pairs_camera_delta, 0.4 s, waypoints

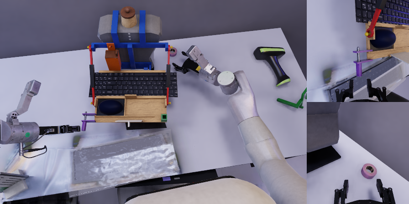R 120 -190 947, -62 -48 62, 63 -77 4, 60. L -277 95 728, 50 7 86, 86 -18 -48, 28. Camera 848, 0 -39 -92

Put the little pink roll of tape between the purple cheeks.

R: position x=-6 y=-34 z=+29 rotation rx=-15.3 ry=-2.7 rz=+8.5 grip=+2 | L: position x=+0 y=+0 z=+0 grip=+1
